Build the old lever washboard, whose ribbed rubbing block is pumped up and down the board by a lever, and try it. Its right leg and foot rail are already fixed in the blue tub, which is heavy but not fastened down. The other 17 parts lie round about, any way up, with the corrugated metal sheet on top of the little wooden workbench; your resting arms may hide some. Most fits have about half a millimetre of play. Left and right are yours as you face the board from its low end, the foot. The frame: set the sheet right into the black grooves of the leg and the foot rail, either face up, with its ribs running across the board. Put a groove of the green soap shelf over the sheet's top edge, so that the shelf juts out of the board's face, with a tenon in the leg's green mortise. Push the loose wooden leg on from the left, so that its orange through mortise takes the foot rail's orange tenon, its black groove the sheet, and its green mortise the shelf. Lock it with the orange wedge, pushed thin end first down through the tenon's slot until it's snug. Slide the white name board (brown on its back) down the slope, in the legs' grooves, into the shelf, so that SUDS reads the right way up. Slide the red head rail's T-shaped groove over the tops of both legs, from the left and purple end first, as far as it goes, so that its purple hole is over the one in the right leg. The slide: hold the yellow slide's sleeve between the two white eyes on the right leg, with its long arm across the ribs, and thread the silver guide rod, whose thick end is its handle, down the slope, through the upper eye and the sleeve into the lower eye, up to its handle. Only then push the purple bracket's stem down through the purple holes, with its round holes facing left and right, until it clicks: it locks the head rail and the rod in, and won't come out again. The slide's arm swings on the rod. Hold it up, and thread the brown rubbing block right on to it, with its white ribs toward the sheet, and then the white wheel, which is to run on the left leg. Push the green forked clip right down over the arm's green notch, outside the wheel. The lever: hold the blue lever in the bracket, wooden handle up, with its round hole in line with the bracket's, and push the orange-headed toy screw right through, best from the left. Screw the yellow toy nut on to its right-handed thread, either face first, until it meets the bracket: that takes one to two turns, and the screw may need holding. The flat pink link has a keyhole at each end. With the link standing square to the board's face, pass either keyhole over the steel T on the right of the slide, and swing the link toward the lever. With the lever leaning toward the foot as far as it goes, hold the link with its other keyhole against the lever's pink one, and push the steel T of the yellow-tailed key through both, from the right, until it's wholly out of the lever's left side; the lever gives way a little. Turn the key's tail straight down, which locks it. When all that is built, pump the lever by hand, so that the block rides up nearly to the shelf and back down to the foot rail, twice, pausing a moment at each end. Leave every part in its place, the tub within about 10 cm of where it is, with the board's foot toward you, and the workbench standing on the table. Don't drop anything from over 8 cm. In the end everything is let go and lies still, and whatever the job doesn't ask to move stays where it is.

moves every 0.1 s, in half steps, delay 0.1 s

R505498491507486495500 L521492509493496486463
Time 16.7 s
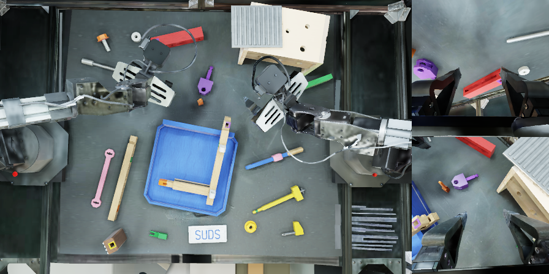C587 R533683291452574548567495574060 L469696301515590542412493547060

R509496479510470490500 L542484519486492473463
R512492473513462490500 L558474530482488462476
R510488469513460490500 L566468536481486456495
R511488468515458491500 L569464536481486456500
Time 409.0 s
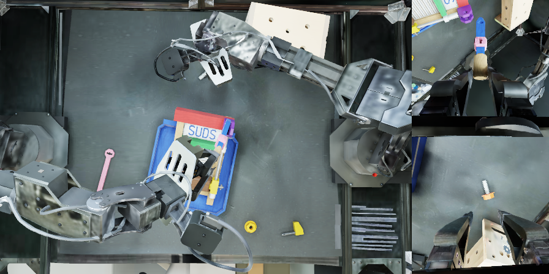C587 R506690307499600497459502591040 L506629246565571527532442575022

R501526511508476494500
R501520508505482494500
R502518507504484495500
R501514506504486495500
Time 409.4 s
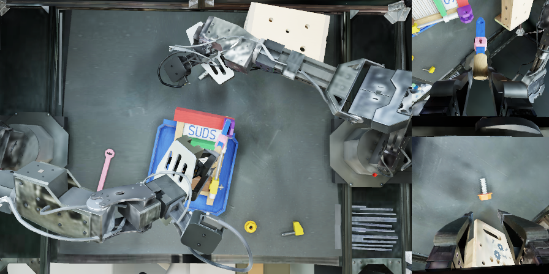C587 R507694309503600500448501585040 L506629246565571527532442575022

R499514507505486497500
R501516506505486497500
R499510504505488497500
R499506502503494497500
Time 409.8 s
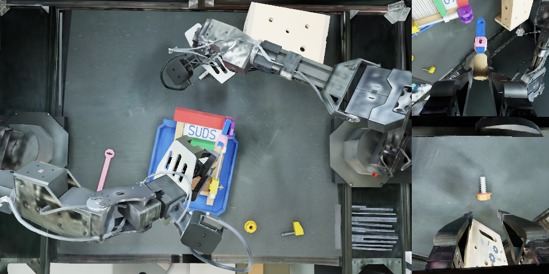C587 R507697311504600502441501581040 L506629246565571527532442575022

hold
hold
R496498499
R496496499
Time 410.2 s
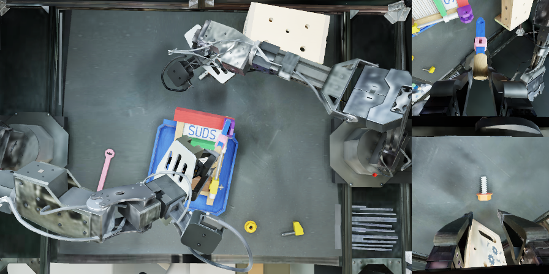C587 R508697310505600502441501581040 L506629246565571527532442575022

R496496499
R496496499
R496496502
R497496503
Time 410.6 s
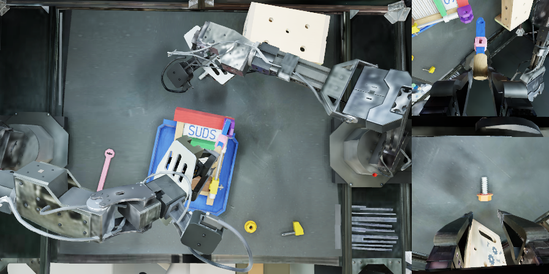C587 R507697310506600503440501580040 L506629246565571527532442575022

hold
hold
hold
R500522503
R502540504
